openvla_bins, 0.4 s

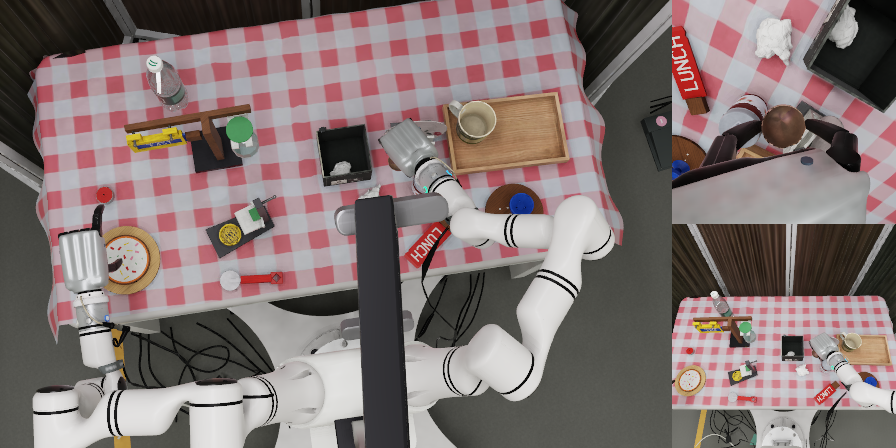R 129 -131 1731, 2 22 98, -60 -78 19, 41, tips 2 69 130, 4 131 137, -8 89 82, -26 88 79, -46 93 78. L -440 19 1619, 17 -41 89, -21 -90 -38, 103, tips -4 36 131, -5 155 139, 9 85 83, 27 86 78, 45 93 75. Camera 1814, 0 -17 -99

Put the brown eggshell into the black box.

58 111 135 135 117 85 75 128 128 128 128 128 128 128 128 128 128 128 128 128 128 128 128 128 128 128 128 128 255 128 128 128 128 128 128 128 128 128 128 128 128 128 128 128
